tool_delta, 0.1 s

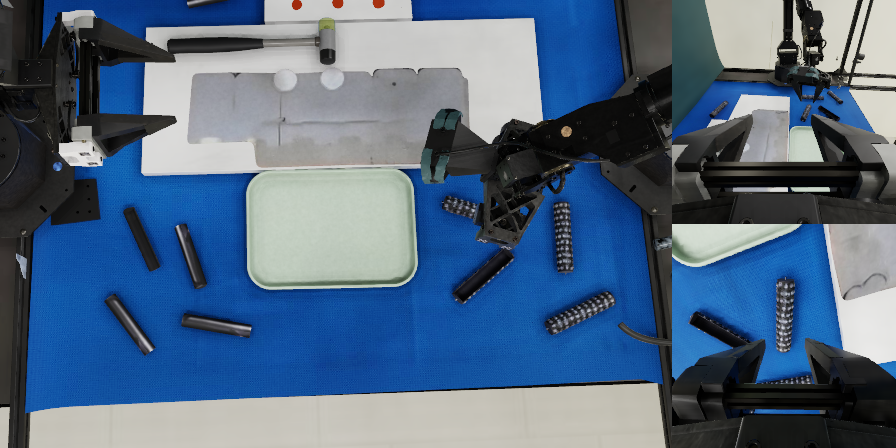R 205 855 192, -7 100 -4, 27 5 96, 42. L -183 645 264, 99 10 6, 7 -4 -100, 62. Camera 925, 0 98 19, 100 0 0

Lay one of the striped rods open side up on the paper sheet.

R494499507495493503499 L500500500500500500500
